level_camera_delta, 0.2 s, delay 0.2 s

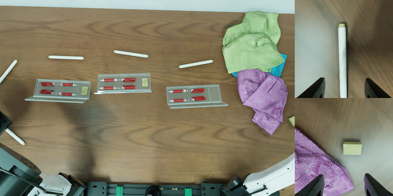R 575 836 231, -4 100 2, 43 4 -90, 44. L -484 854 176, -21 96 16, 62 0 78, 43. Camera 930, 2 95 32, 100 -2 0

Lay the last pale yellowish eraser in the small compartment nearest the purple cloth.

R508526491495505496499 L505508493499498498500
